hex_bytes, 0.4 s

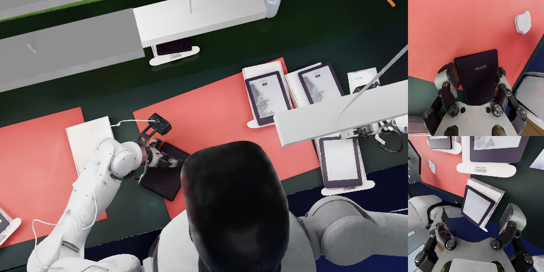R 442 1476 335, -57 82 1, 77 53 37, 120. L -110 1558 276, 55 82 17, 73 -37 -57, 82. Camera 1586, 0 98 21, 100 0 0

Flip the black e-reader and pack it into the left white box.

80080080080080080000A7929E68A275477A92F552
